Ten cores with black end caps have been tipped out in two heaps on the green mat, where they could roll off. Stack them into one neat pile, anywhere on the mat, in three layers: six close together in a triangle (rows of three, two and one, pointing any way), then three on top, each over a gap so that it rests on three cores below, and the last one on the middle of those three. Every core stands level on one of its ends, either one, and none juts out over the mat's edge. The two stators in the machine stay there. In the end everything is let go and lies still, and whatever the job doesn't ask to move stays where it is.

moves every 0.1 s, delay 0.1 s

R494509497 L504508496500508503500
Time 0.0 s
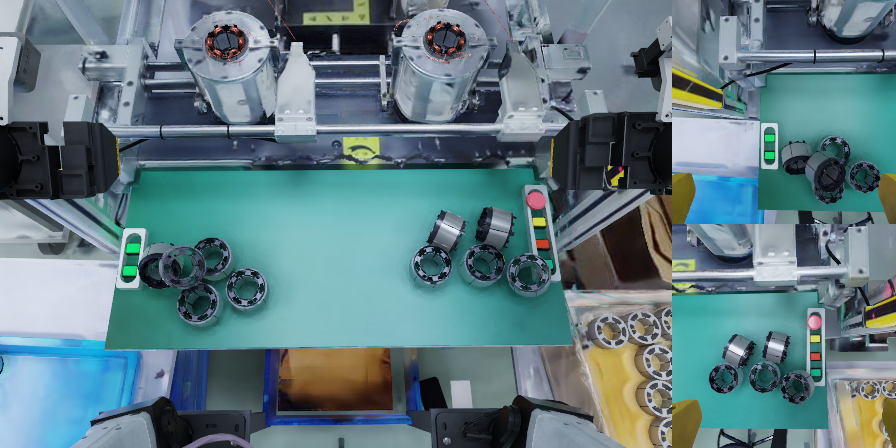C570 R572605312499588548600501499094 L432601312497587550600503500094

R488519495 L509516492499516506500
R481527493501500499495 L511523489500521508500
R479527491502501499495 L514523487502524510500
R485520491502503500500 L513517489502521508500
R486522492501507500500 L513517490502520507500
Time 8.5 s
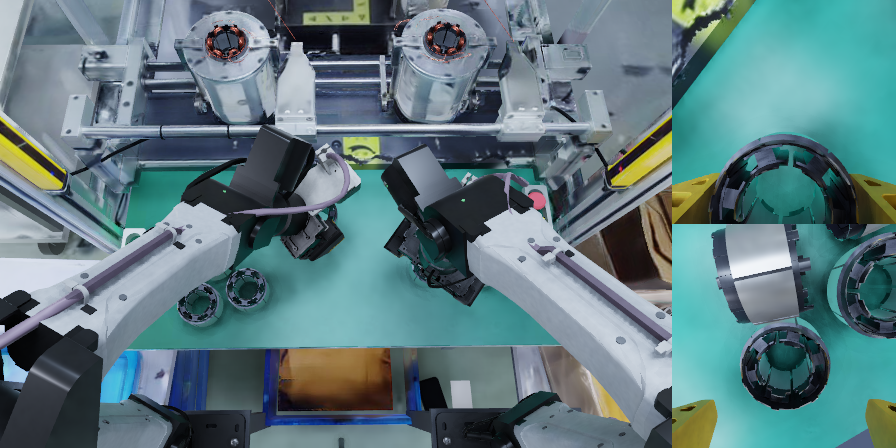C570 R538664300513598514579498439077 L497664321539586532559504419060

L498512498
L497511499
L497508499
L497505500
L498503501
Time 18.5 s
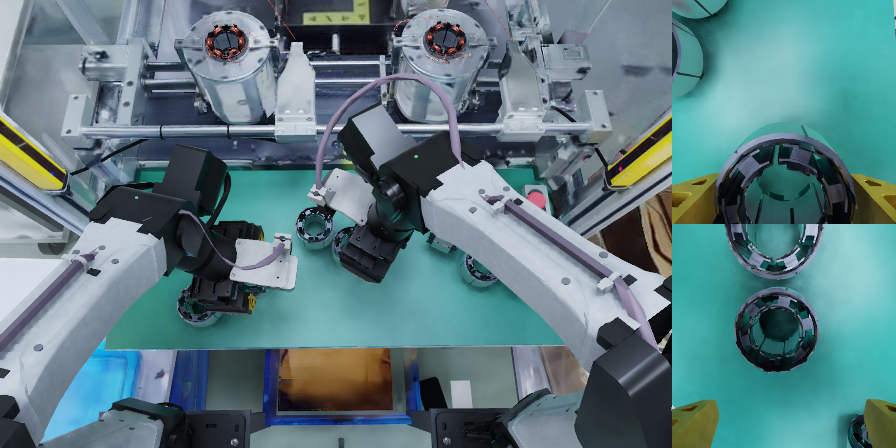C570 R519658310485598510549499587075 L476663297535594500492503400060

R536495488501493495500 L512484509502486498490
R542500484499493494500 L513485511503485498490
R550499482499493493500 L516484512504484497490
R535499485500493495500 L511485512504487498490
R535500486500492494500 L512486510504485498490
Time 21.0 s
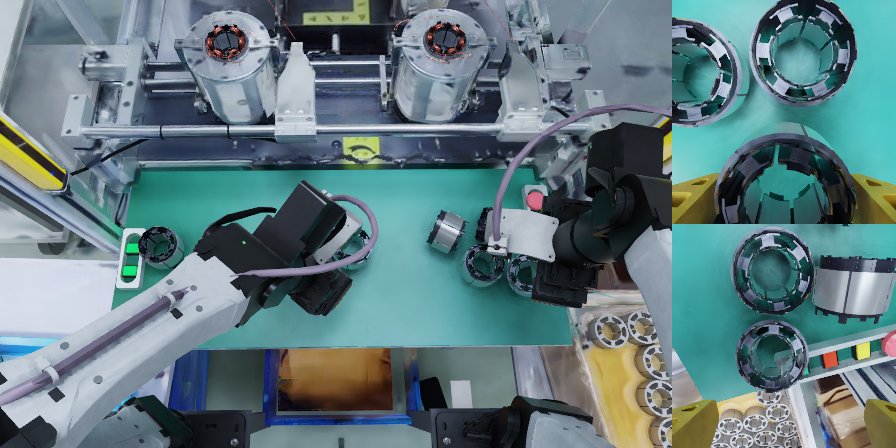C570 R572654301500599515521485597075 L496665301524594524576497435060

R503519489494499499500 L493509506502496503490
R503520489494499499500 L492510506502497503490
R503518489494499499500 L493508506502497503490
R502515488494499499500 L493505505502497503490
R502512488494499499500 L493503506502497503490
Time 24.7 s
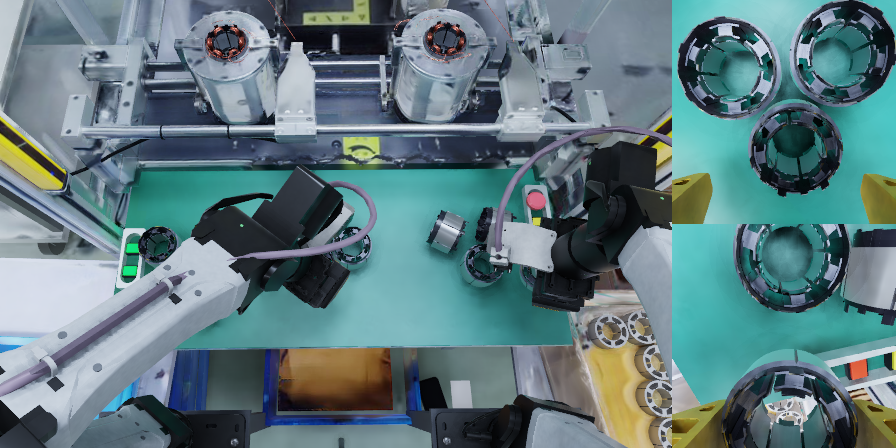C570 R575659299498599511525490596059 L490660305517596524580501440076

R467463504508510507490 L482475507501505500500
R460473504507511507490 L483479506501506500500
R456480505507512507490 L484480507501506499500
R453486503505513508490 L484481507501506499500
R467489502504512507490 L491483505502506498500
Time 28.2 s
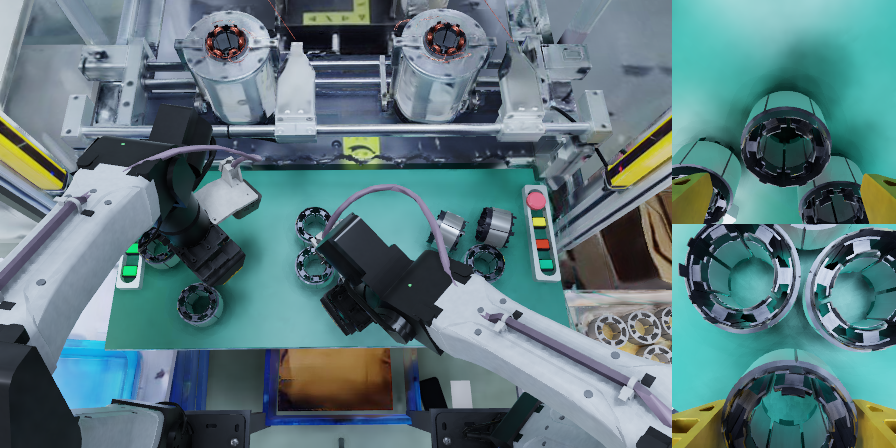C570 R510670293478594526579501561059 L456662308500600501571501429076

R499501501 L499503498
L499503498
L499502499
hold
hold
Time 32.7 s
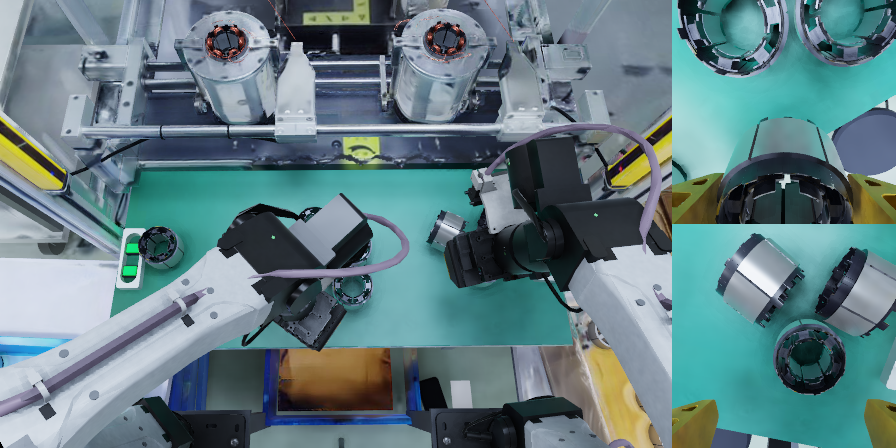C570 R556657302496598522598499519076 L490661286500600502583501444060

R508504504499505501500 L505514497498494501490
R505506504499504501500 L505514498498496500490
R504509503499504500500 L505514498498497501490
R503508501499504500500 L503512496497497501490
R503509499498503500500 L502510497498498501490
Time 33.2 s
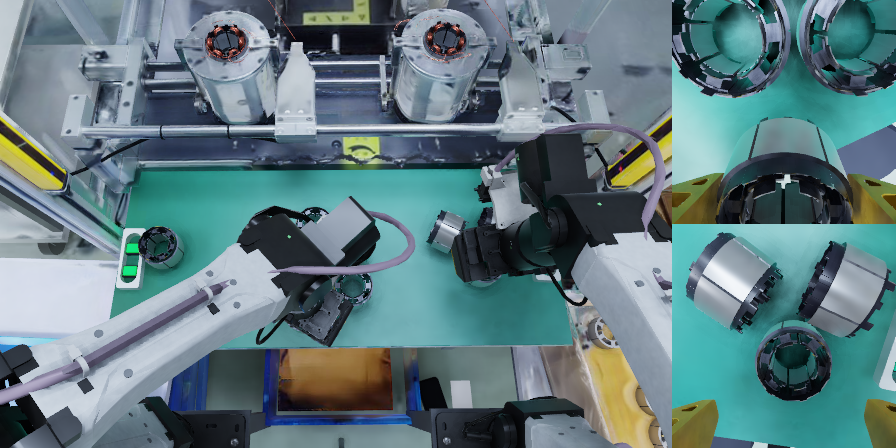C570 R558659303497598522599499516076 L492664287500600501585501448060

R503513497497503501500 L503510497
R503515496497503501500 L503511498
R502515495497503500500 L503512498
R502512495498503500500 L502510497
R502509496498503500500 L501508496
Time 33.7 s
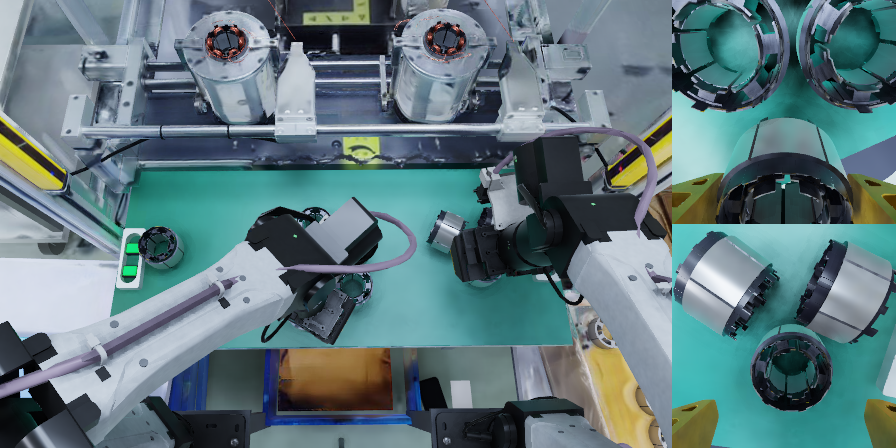C570 R558662303497598521599499516076 L493667287500600502586501448060

R501507496498503500500 L501506496
R501506496498503501500 L501505496
R501506496498503501500 L501505496
R501506497498502501500 L501505496
R501504497 L501505496
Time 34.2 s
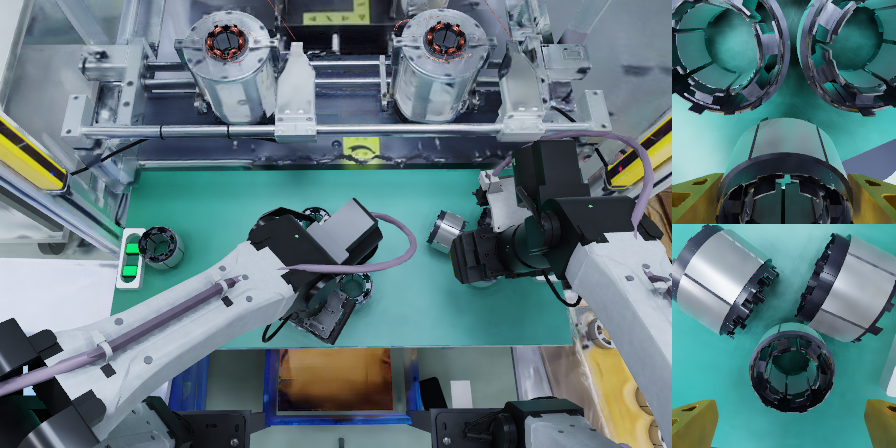C570 R558663303497598520599500515076 L492667287500600501586501448060

R501503499 L501503497
L501501498
hold
hold
hold
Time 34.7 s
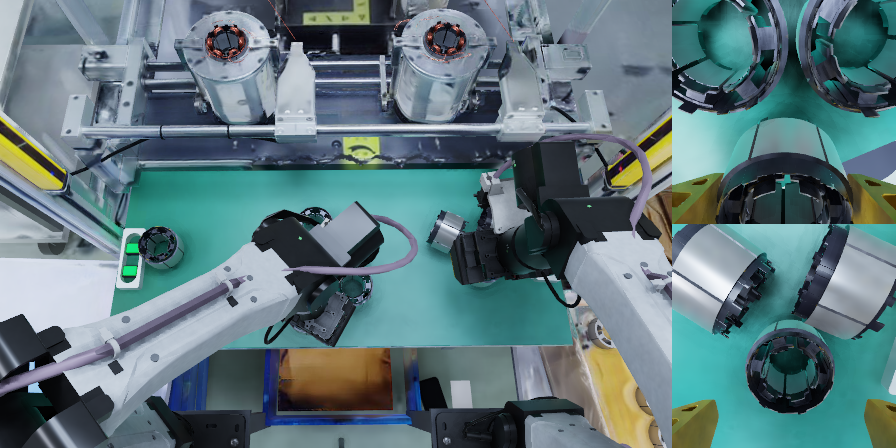C570 R559664302498598519599500514076 L492668287499600500586501449060

hold
R499508502501500500500 L503503504
R498516504 L505506507500500499490
R498522502 L507508510
R497523501 L507506511500499498490
R497520500 L506503511
R497517500 L507499511501500497490
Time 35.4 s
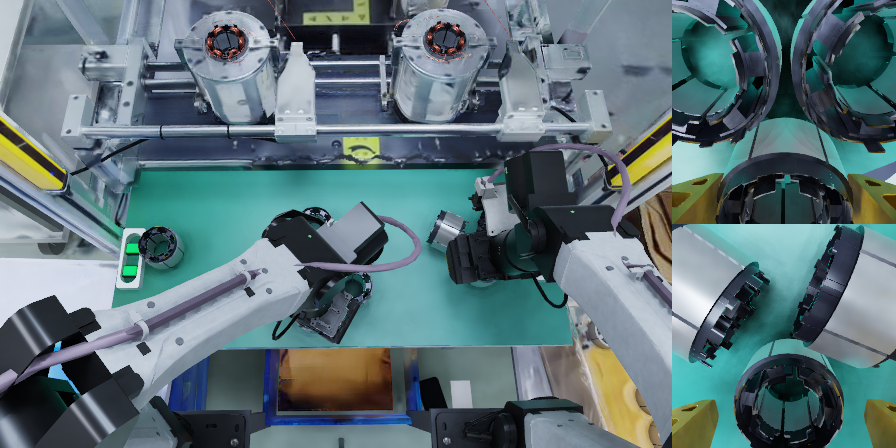C570 R558671304497598520599500513076 L494672288499600500586501449060

R498511500 L505497510
R498506500 L505495510
R499499502501500500500 L503497505500500499490
R500494504502500500500 L501499501500501499490
R499494504502500500460 L501499502500501499517
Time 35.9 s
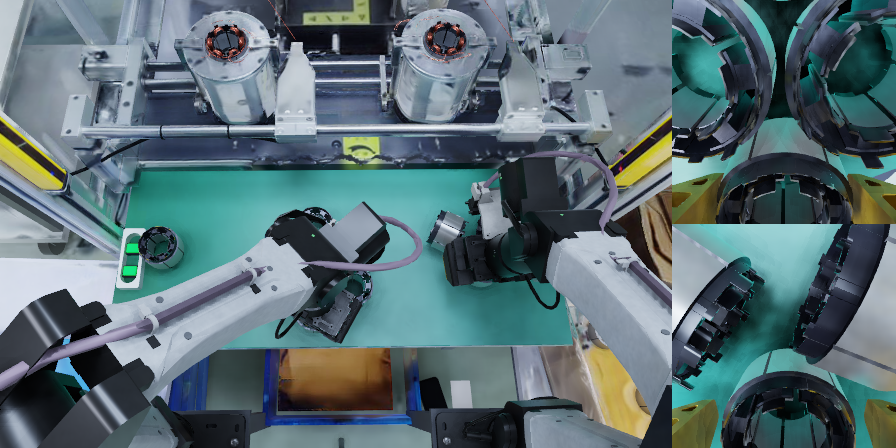C570 R558675304497598520599500512076 L495673288499600499586500449060

R499494504502500499460 L501498502500501499517
R499494504502500499460 L501498503500501499515
R500494504502499499460 L501498503
R500494504502499499460 L501498503
R500494504 L501498503
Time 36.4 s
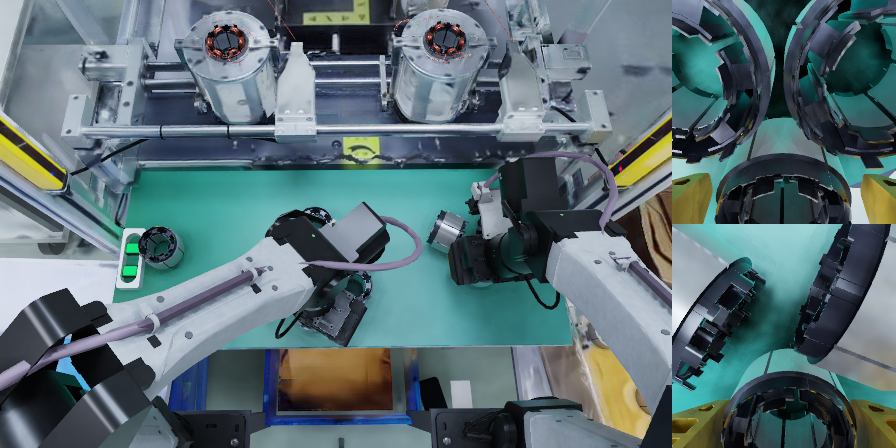C570 R558675304497598520599501511060 L495673288499600499586500449076

R498481507504498499490 L505481507502501497500
R497468510506498500490 L510465511504501495500
R497456510508490500490 L498456512507498494500
R495448513510481500490 L483456511509495494500
R492450509509477499490 L467467508509492496500
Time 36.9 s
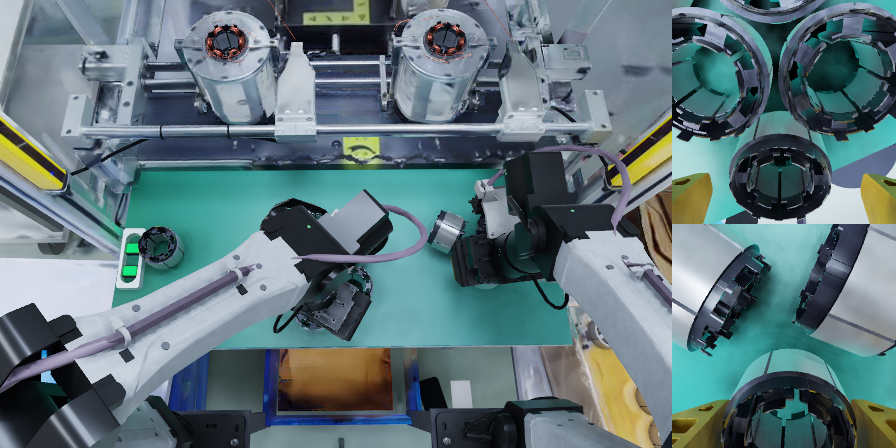C570 R558667302497598518599500516060 L494663290504600503586498450076

R488454507508476500490 L460478507510490497500
R486458507507478501490 L455489502508490500500
R478464508507478501490 L451495500508489501500
R471470508506477502490 L450496501508489502500
R470476507505479502490 L455498500508490502500
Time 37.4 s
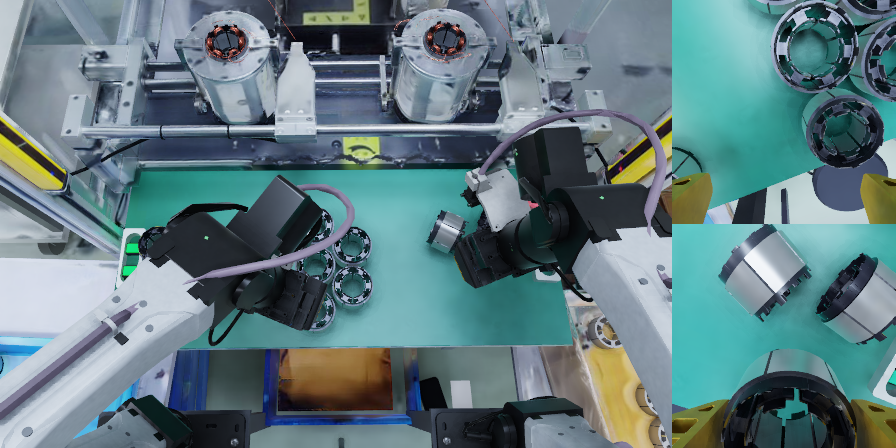C570 R553655302493598519591499541060 L479656291509598515593497464076

R469484508505479502490 L455498501509489502500
R466492509504478502490 L453500499509488502500
R472495508503482502490 L463500500508491502500
R472499510502480502490 L465500501509490501500
R470501512503478502490 L462502501510489501500
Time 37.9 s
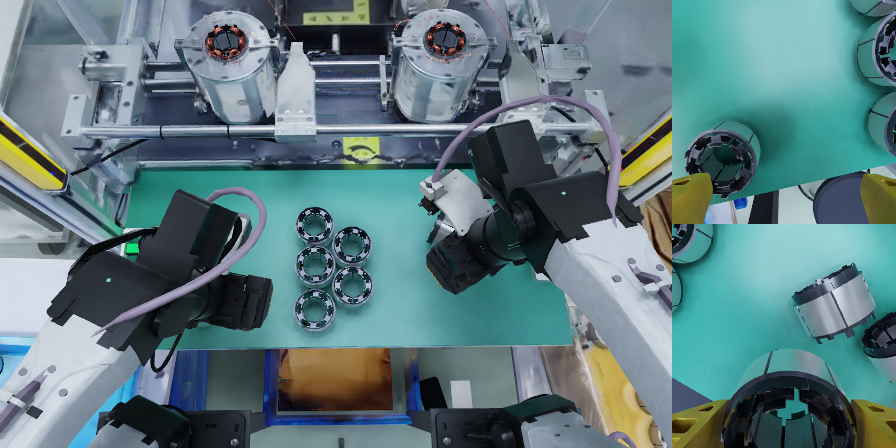C570 R544655302489598516579499561060 L464654292508596528598498478076

R467504512503474502490 L459502499511486500500
R467505510503472502490 L462502499511486500500
R470504509503472502490 L467502500511486499500
R471504509503471502490 L470502500511486499500
R474504508503471502490 L473503500510486498500
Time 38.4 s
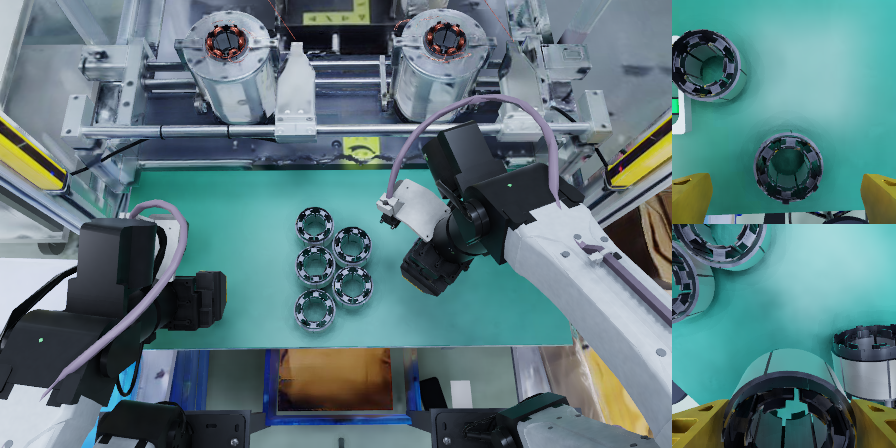C570 R534660303486598511557499582060 L448653293501588547600498501076

R475504508503471503490 L476504500510486497500
R478506506503470503490 L479506501509486497500
R480507505502470503490 L482508501508487496500
R484503504502477503490 L489508500505491497500
R486504503502482503490 L494511500502493496500
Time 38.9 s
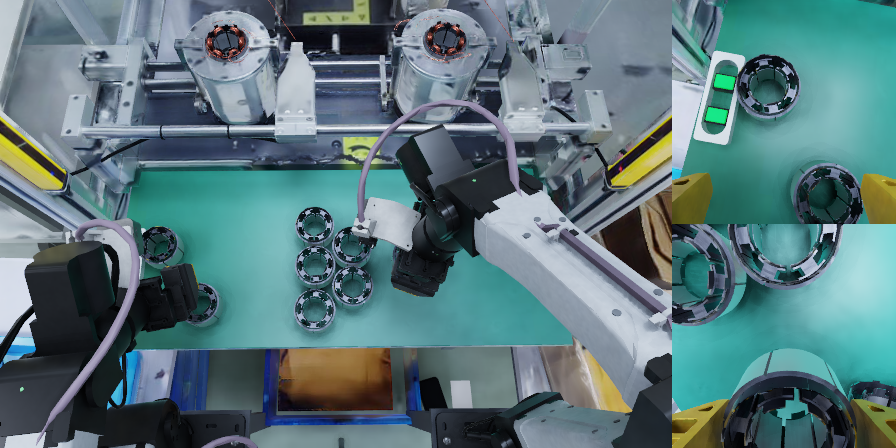C570 R529666303484599505528500596060 L439653294494580559598494518076

R487504503502486503490 L497513502501494497500
R488506501501488503490 L496514502500494497500
R490506499499490502490 L497513499498495497500
R491506497499493502490 L497513498497495498500
R491507496498495502490 L497514499497496498500
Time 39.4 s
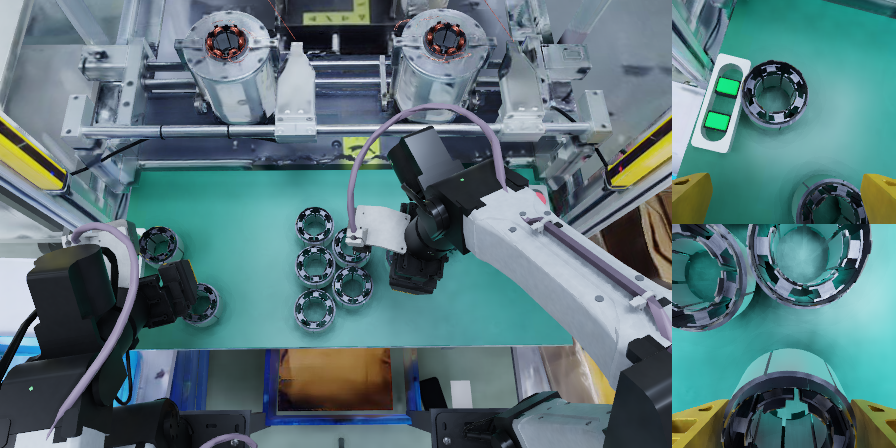C570 R527667305483598505519498598060 L438655295494579561597491521076

R491508496499496502490 L497515500497497498500
R493511494498496502490 L498516499496497498500
R494509494497497501490 L498513498497497499500
R495507494497497501490 L499510497497498499500
R495504495498497502490 L499507497498498499500
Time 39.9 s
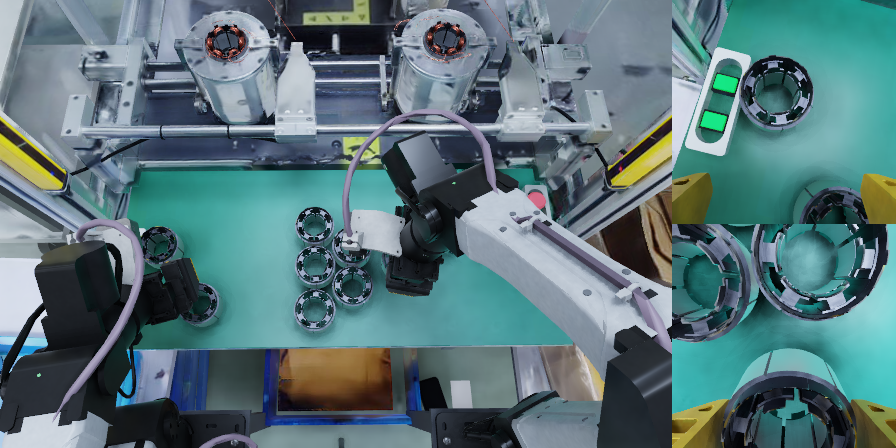C570 R526670304483598504517499599060 L438658296494580559597491523076

R495503496499498502490 L498506497498498499500
R495503496499498502490 L499505498
R495502496499498502490 L499505498
R496502497499498502490 L499505498
R497501498 L499504498
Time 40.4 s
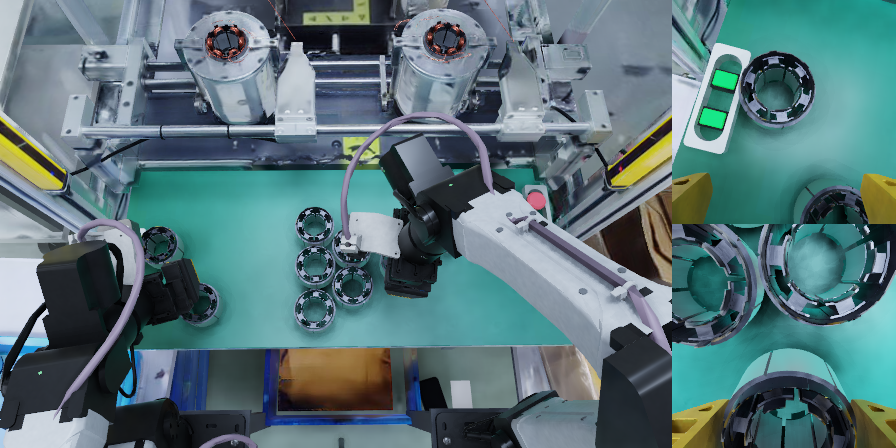C570 R525670304482598504516499599060 L438659296494581558597491523076

R498501499 L499502499
hold
hold
hold
hold
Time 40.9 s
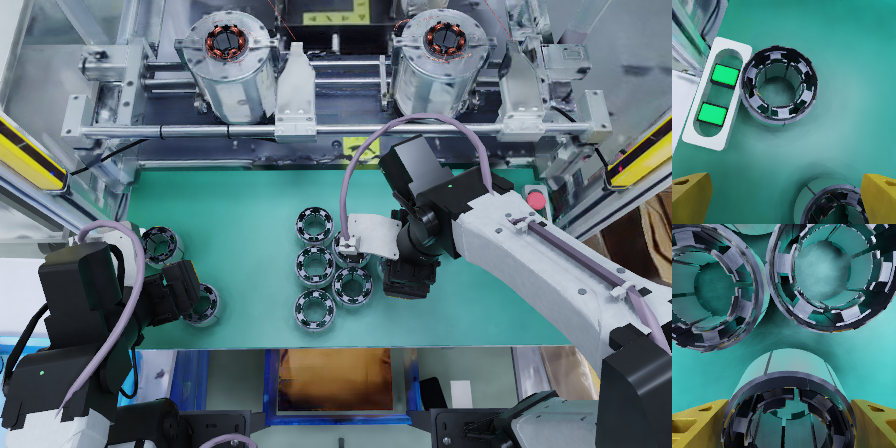C570 R524670303481598503515500599060 L438660296494582558597490524076

R498504499
R495508499
R494510499499500499490
R494511499
R496508500
R498505500
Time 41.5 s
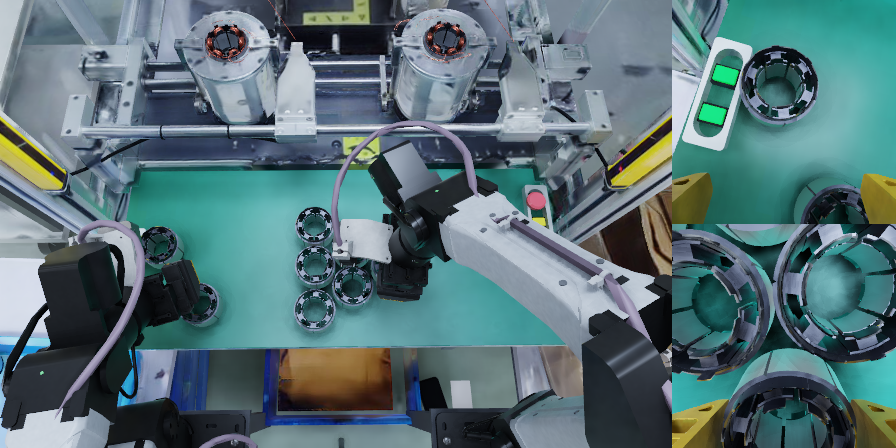C570 R522674303481598502511500599060 L438660296494582558597490524076

R500502500
hold
hold
hold
R500500501499502499517
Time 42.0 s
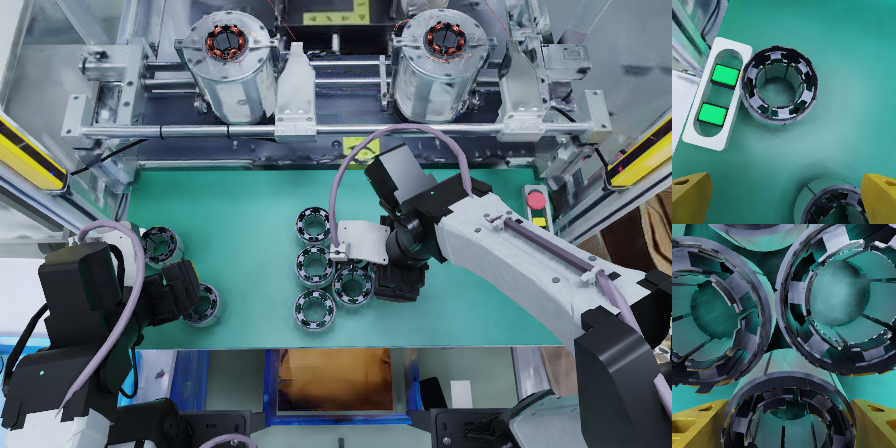C570 R521674303481598502513500599060 L438660296494582558597490524076

R501500501500501499517
R500500501500500500515
hold
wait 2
R500485507502501501500 L500494507499493500500
R501471512505502502500 L501488515498486499500
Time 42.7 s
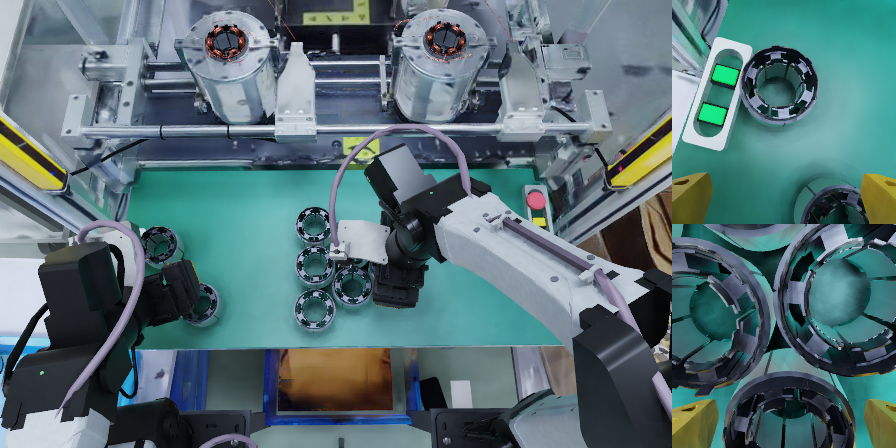C570 R521674303481598502514501599075 L438661296493582556596490526076

R499467516506502503500 L500484518498484499500
R509462517508502502500 L497479521500480500500
R522460516507503500500 L496482520499478500500
R522467513506502499500 L497485515499481500500
R526470517508501497500 L497488511499483500505
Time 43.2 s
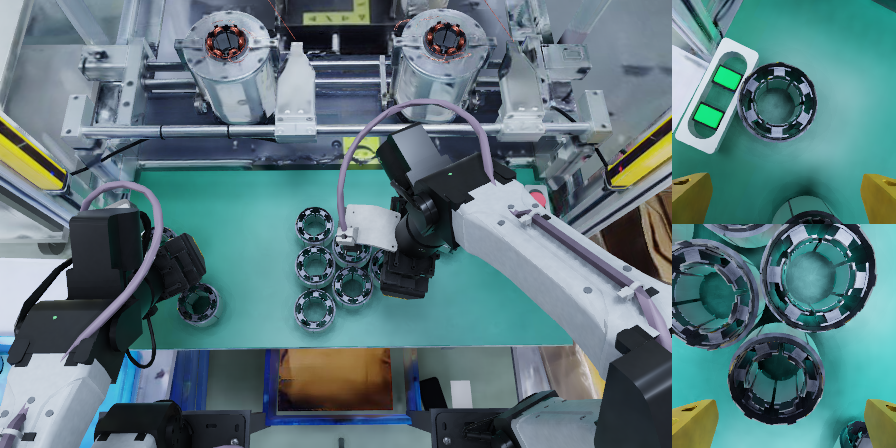C570 R525664306481598504518499598075 L439659301485587546588491546076

R533474516508501494500 L498488510499485500505
R533477515508501493500 L499488510500488501500
R535477517510501492500 L500489510499487501500
R538477517510502490500 L501490510498486501500
R542478516510503489500 L502490511497485500500
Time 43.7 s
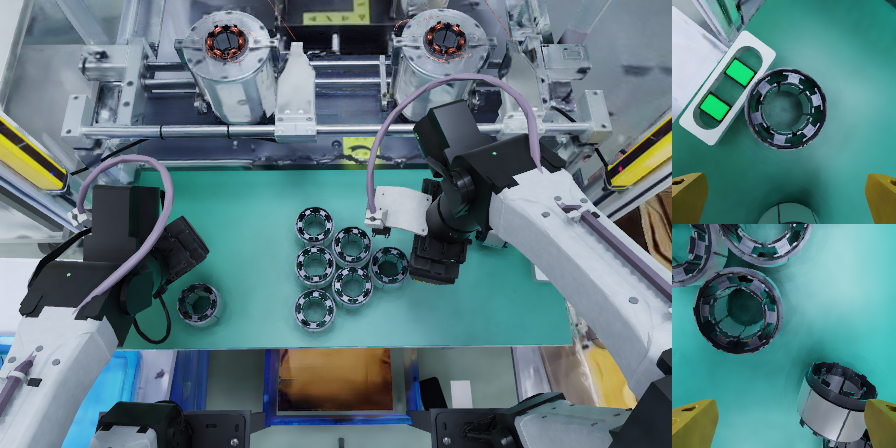C570 R537659309489599509522494597075 L439659303479590537579494560081

R540478516510502488500 L502490510497484500500
R537481515510502487500 L502491510498484500500
R535482514509502487500 L502491511498484501500
R534486511508503487500 L501491511498484501500
R533488510508503487500 L500491511498484501500
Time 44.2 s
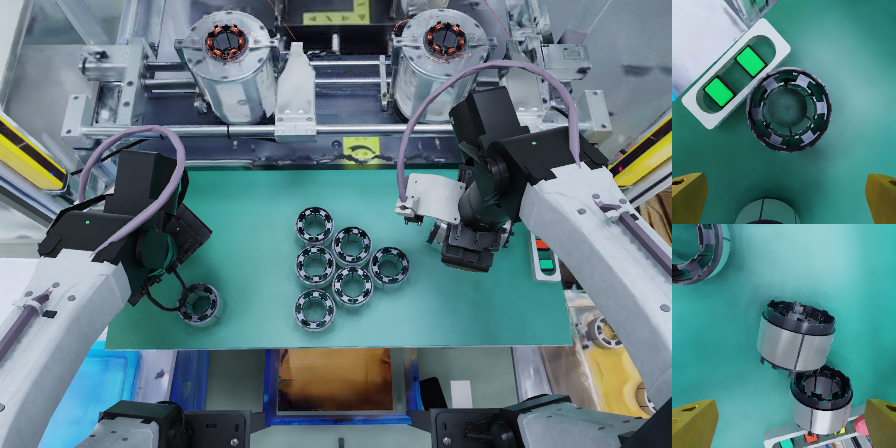C570 R549656313503599515525485596075 L439660305474594524566499575081

R531493509508504486500 L499492511499485501500
R530497507507504486500 L498493511500487501500
R524499502504503489500 L498493508501491501500
R521505498501503491500 L497495507501494502500
R517507498501502493500 L496496506501497502500
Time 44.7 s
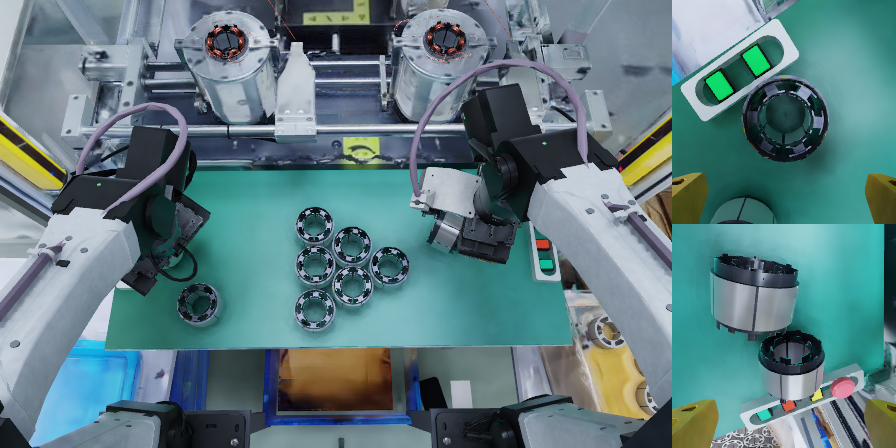C570 R556655316515597521526476593075 L439660307473595517554500584081

R516510497500502493500 L495497506501498502500
R514509496500502494500 L495496505
R513509497499501495500 L494497506
R512510497498501496500 L494498506
R511512497498501496500 L494499505501499502500
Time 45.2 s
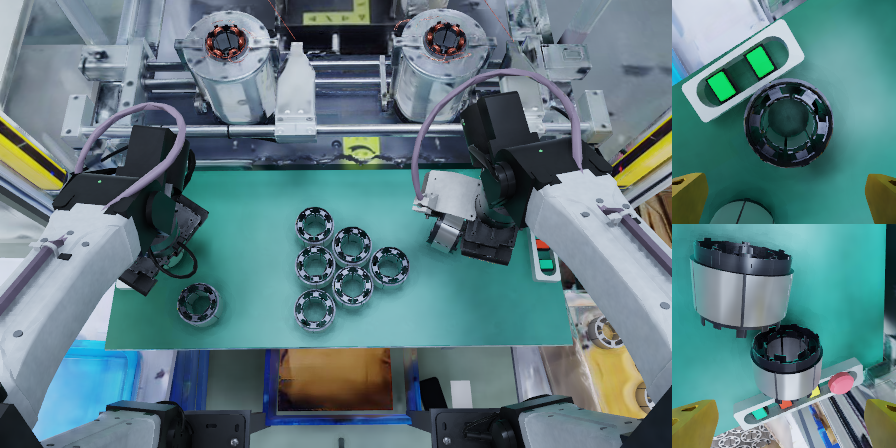C570 R558658317518596523527473593075 L438661307472595516552501586081

R511513497497501496500 L494500503
R510510496497501497500 L495500503
R510507496498500497500 L496499502
R509505496499500497500 L497499501
R508504496499500497500 L497498501
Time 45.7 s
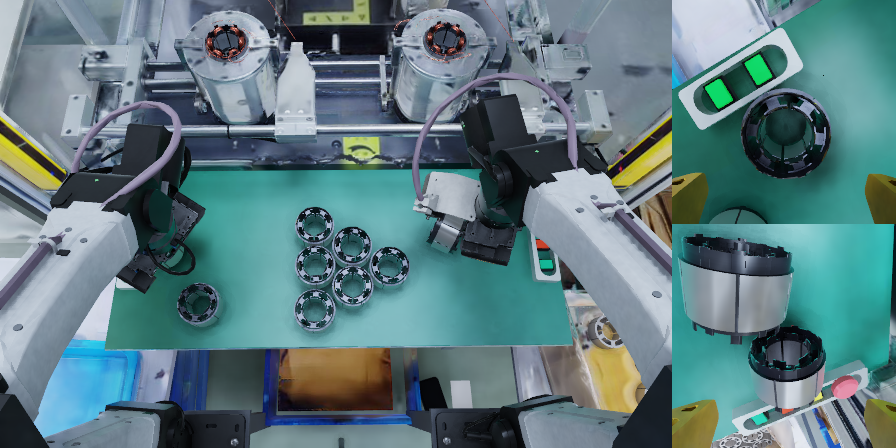C570 R558660317519596521527474593075 L438661308472595516551500586081

R508503496499500497500 L497498501
R508503497499500497500 L497498501
R507502497 L498498501
R505500499 L498498501
R503500499 L498498501
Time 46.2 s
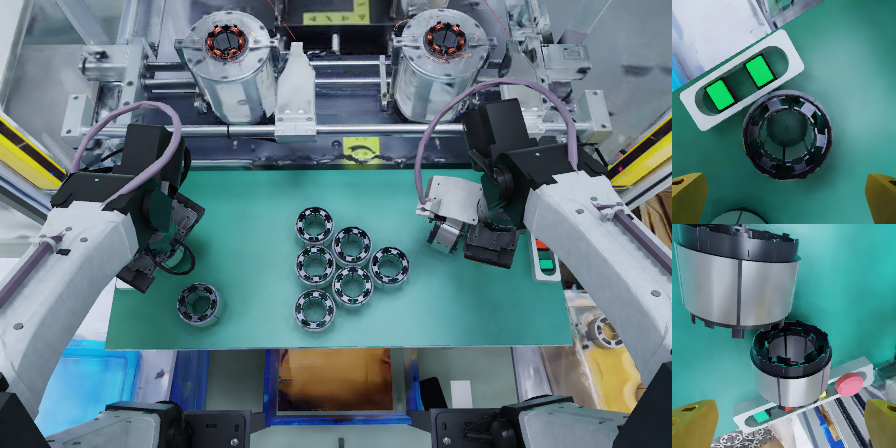C570 R560661316521596520527475593075 L437661308471594516551501586081

L499498501
hold
hold
hold
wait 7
R503509503
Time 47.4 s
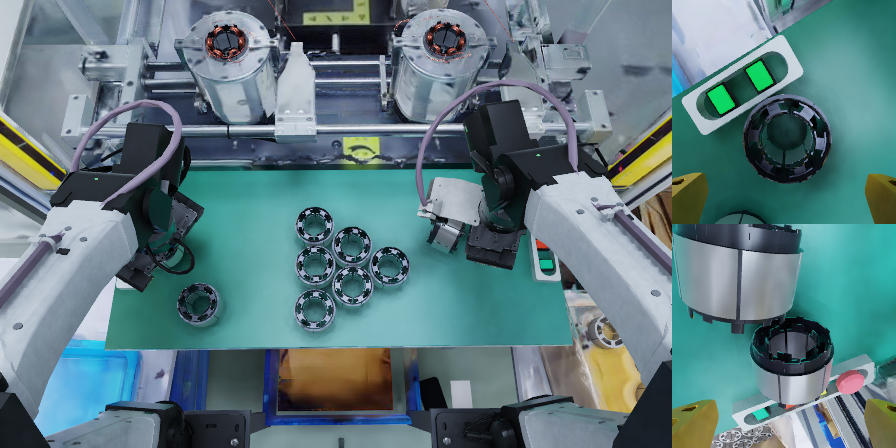C570 R561661316521596520526475593076 L437661308470594517551501586081

R505520506
R508529505499501500500
R507536502496500500500
R506535500494499500500
R504531499495499501500
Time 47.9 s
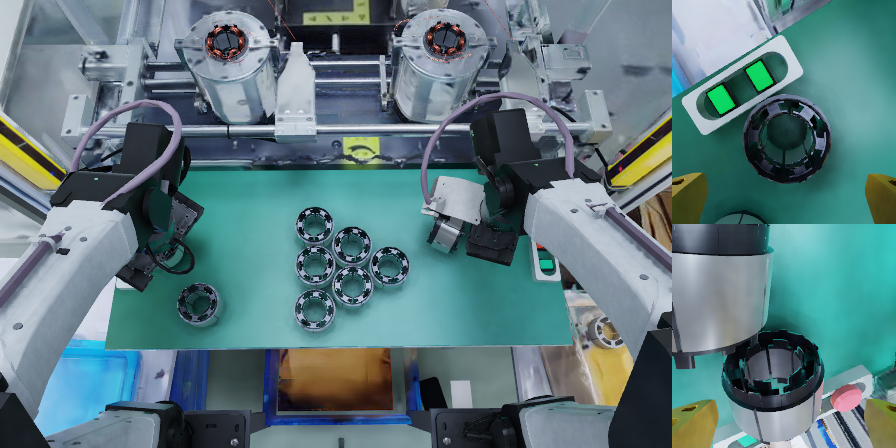C570 R563668319522595524528470591076 L437661308470594517551501586081

R502523499496499501500
R500518498495499501500
R499509500497498501500
R499502504500499500500
R498501504500499501460
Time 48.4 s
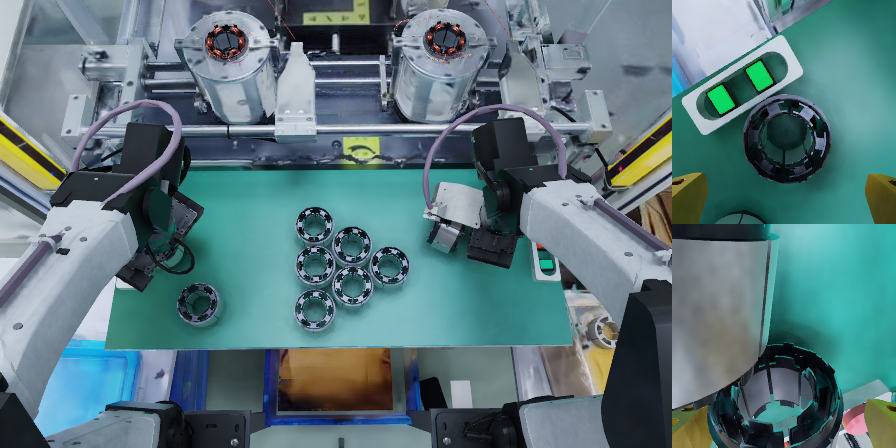C570 R565673320522595524528471591076 L437661308470594517551501586081

R498501502499499501460
R498501503499499501460
R498501502499499501460
R498501502499499501460
R497488506501499502490
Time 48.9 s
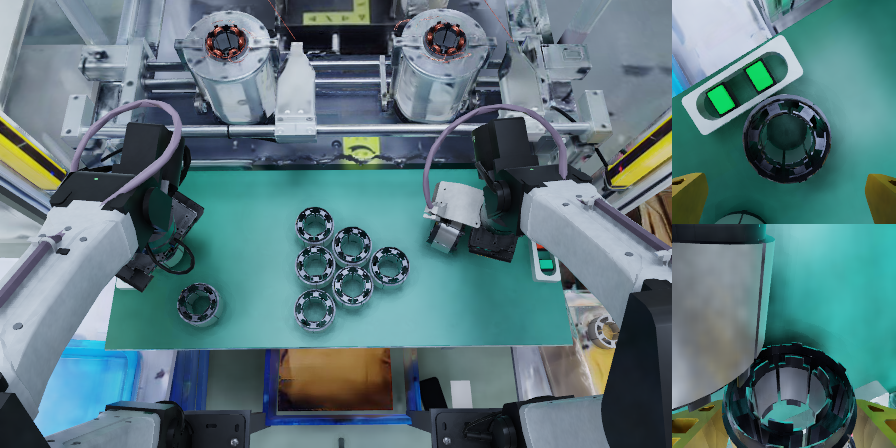C570 R565674320522595524528471592060 L437661308470594517551501586081

R495475509503499503490
R494458510506498511490
R493442514510498519490
R479432514513497524490
R462433512513495526490
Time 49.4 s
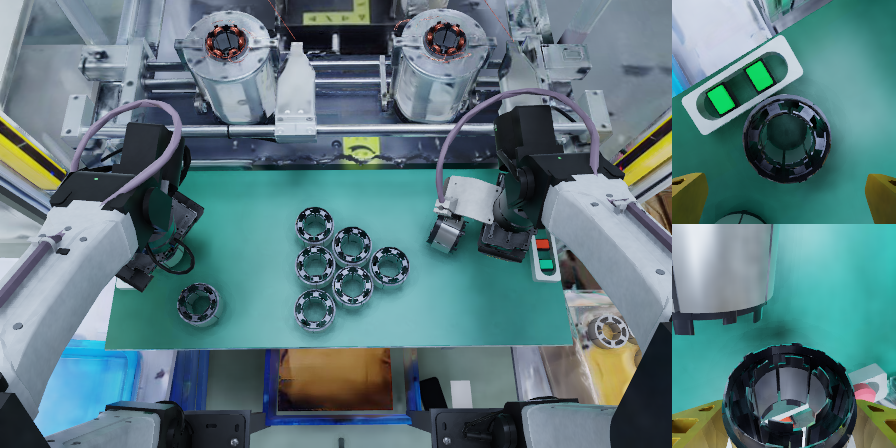C570 R565665318512597521531476592060 L437661308470594517551501586081

R449448508511494526490
R445461506510495524490
R444469504508497523490
R443474501507498523490
R444476501506499524490
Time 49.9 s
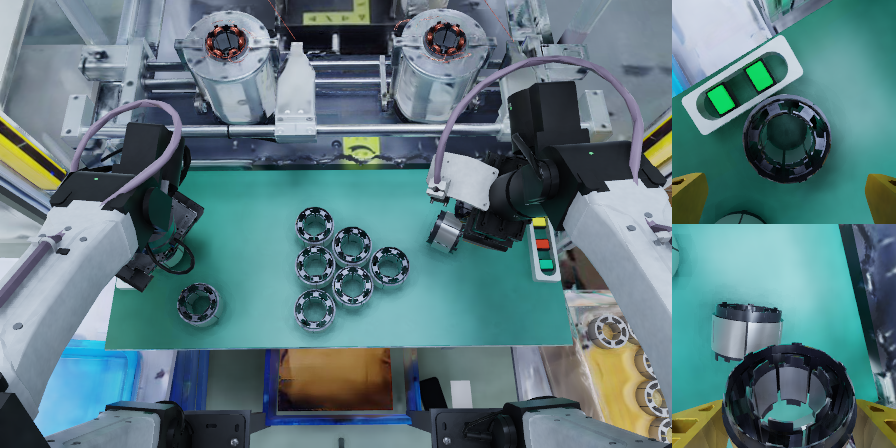C570 R548652319484594530532476592060 L437661308470594517551501586081

R445480500506499523490
R445487494503499524490
R444493490502499525490
R452494489500499523490
R452494488500499525490
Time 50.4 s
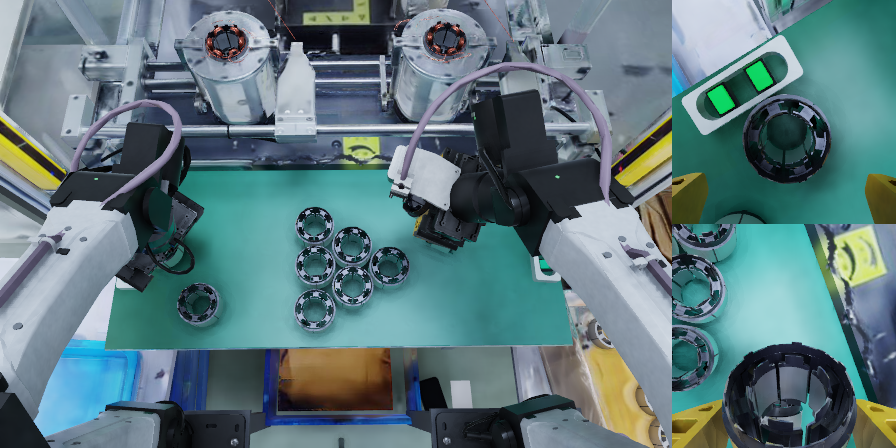C570 R530650319462585536536478591060 L437661308470594517551501586081

R450493488501498527490
R460492488499498522490
R461493486498497523490
R459492489500497526490
R455492487501495529490
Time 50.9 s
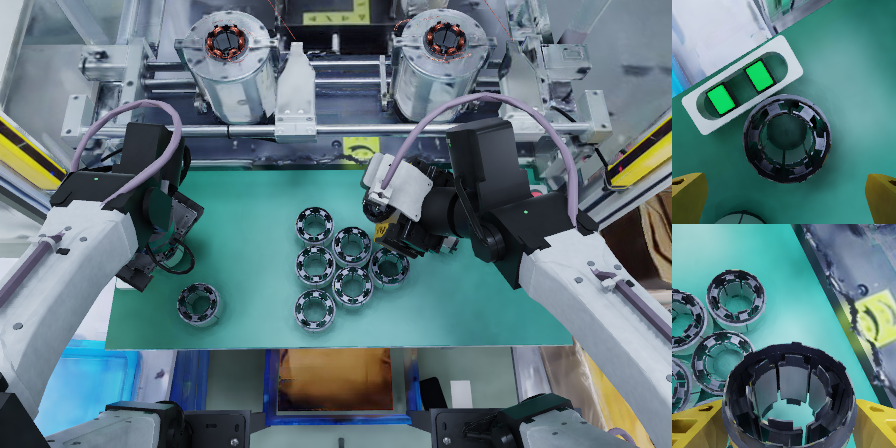C570 R517651319443571541541481589060 L437661308470594517551501586081

R456494483498494530490
R459495483497494530490
R462497483496493530490
R466504483494493529490
R470510482492493526490
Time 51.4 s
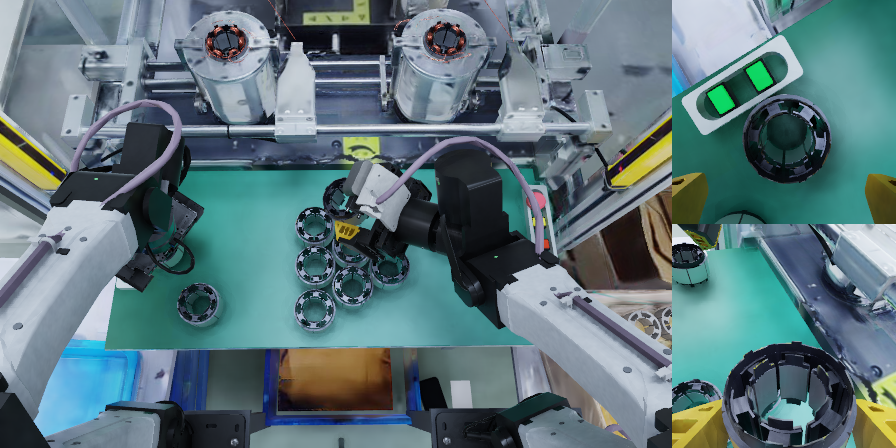C570 R504649319420540545543485589060 L437661308470594517551501586081

R478510482490493519490
R483510483489494514490
R486507486492494512490
R487507488495495511490
R489508488494495508490
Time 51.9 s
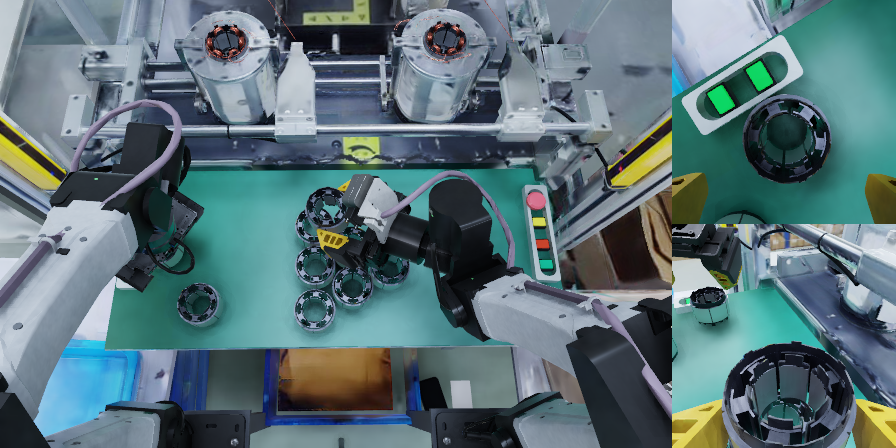C570 R499652317413526543543494590060 L437661308470594517551501586081

R491509488494495505490
R492506490495496504490
R492506491497496503490
R492505491497496502490
R493503492498496502490
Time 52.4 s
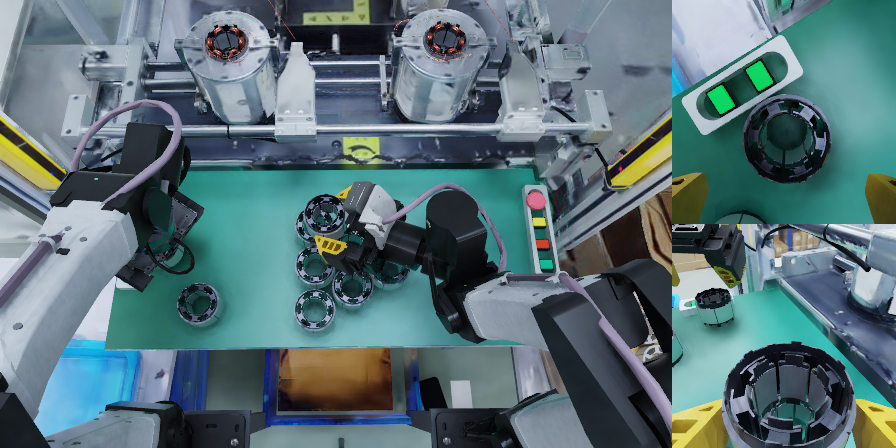C570 R498657316412524542543499590060 L437661308470594517551501586081

R493499493498496502490
R493499493498496502490
R493498493498496502490
R493498493498496502490
R494498494499497502490
